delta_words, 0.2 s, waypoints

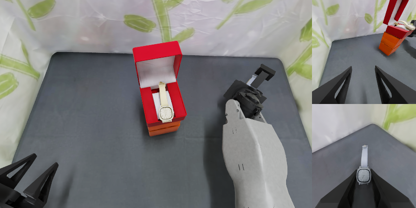R 318 511 265, 47 65 59, 78 0 -62, 34. L -252 383 15, 32 40 86, 94 0 -35, 57. Base. Camera 552, 0 92 39, 100 -1 0

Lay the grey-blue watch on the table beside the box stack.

R left 50 near 40 ccw 10 tipleft 1 close 8 L right 0 tipaway 0 open 1 B500500501
